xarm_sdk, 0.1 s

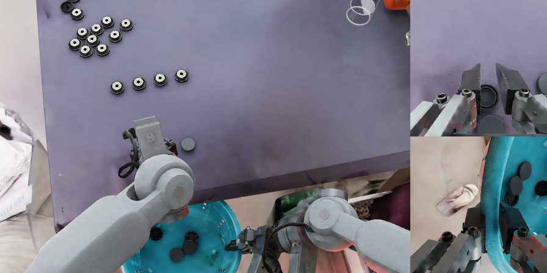R 339 -84 -82, 15 56 -81, 31 75 58, 14. L 574 47 45, 64 5 -76, 8 -100 0, 19. Camera 104 22 1025, 42 -9 -90, -20 -98 0
right.set_servo_cartesian([339.2, -84.3, -81.9, 144.6, -3.4, 159.8])
right.set_gripper_position(125)
left.set_servo_cartesian([573.8, 47.5, 44.6, 179.7, -40.3, 5.0])
left.set_gripper_position(161)

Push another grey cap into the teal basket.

right.set_servo_cartesian([339.5, -84.3, -81.9, 144.6, -3.4, 159.8])
right.set_gripper_position(0)
left.set_servo_cartesian([583.4, 53.2, 13.1, 179.7, -40.0, 5.7])
left.set_gripper_position(162)
